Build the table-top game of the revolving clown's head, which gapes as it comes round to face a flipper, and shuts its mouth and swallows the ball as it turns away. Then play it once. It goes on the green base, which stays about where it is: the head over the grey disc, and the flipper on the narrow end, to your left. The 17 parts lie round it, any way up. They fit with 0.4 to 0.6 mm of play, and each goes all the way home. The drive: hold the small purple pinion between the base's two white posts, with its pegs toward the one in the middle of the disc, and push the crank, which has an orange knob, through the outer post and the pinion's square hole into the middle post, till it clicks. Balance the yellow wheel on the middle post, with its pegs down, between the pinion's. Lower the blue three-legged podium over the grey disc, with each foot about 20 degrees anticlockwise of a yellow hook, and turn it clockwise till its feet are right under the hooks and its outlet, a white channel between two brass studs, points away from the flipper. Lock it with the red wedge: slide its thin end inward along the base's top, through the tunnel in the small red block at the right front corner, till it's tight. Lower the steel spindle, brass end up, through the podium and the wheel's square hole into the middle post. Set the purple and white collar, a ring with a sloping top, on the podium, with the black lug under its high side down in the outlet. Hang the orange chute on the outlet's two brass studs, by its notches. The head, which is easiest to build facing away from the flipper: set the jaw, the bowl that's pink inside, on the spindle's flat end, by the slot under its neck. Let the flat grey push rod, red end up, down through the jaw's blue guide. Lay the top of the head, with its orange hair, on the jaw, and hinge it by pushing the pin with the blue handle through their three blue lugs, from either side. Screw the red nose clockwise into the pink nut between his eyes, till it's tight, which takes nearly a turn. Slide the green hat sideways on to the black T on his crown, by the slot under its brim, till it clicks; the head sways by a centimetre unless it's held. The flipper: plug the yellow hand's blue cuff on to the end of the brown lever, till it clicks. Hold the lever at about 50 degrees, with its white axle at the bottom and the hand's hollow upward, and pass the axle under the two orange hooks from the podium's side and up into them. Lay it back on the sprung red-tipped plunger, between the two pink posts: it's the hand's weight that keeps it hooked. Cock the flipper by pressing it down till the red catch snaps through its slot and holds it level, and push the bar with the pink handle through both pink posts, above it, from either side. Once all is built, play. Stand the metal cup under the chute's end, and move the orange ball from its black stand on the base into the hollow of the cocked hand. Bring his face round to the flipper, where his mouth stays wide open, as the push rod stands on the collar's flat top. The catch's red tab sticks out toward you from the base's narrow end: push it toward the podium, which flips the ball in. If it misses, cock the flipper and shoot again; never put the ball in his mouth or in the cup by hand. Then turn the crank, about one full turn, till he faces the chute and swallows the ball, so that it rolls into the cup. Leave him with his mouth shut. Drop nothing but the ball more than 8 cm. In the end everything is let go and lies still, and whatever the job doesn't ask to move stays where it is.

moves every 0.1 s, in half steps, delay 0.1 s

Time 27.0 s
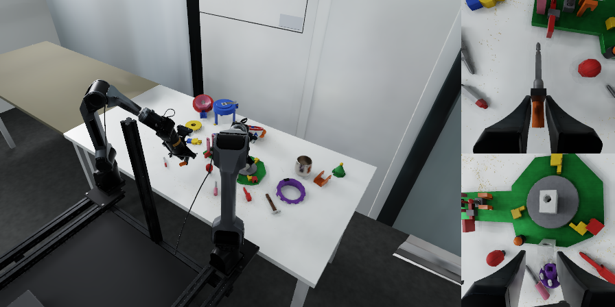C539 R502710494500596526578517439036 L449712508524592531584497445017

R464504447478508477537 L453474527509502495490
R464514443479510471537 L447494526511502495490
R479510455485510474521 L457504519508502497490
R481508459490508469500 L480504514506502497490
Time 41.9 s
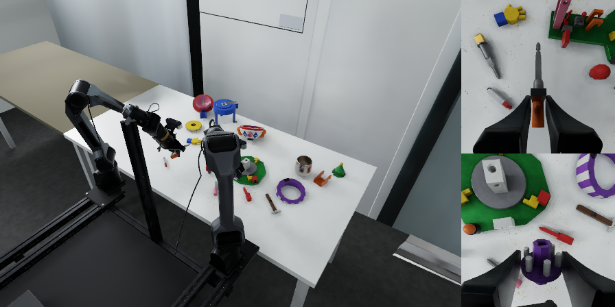C539 R504710479530595505564483425048 L440709513528589536583497444017

R489490525499490540490
R488488531504488539490
R490490537508488539490
R491494541510486539490
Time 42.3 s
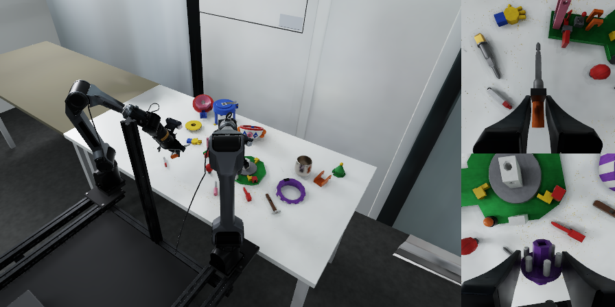C539 R503707483508599507570499429048 L440709513528589536583497444017

R495500546512486538490
R498502550514486536490
R504502553518488534490
R509504557522488533490
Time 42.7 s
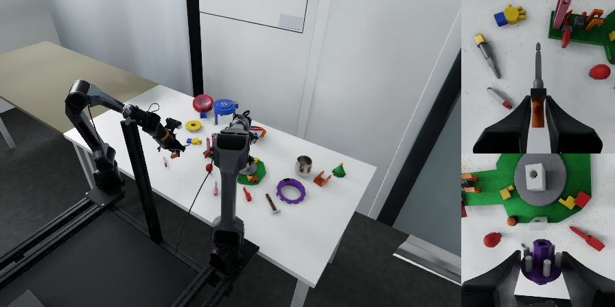C539 R503706490487598514573519434048 L440709513528589536583497444017

R517504560527490531490
R521506563527492527490
R519506548522496517490
R519512543519498510490
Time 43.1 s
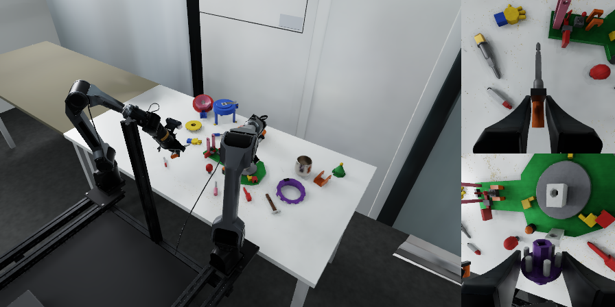C539 R506706498470592524571539442048 L440709513528589536583497444017

R520518537517500508490
R520522535517500508490
R520522533515502506490
R515518526512502503490
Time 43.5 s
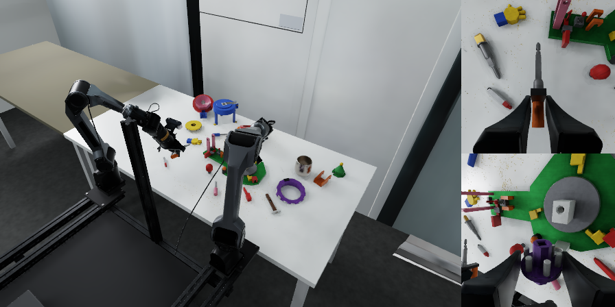C539 R508708502465588531570547446048 L440709513528589536583497444017

R512520518508502501490
R509522511
R507526509
R507530507
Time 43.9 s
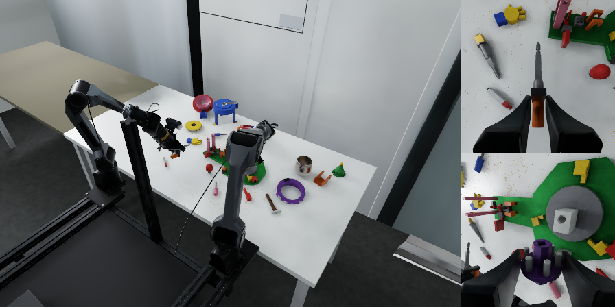C539 R509710504464587534570549449048 L440709513528589536583497444017

R505530505
R505526505
R506520503
R506516503
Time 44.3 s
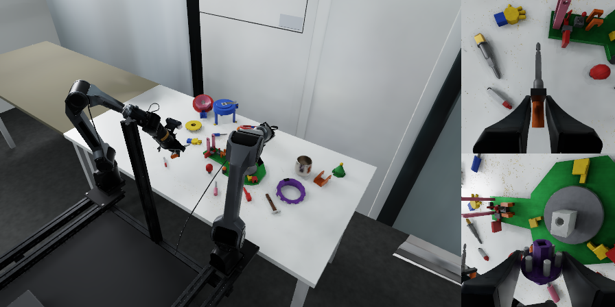C539 R509712504464587534570549449048 L440709513528589536583497444017

R506514503
R506514503
R506514503
R504512502
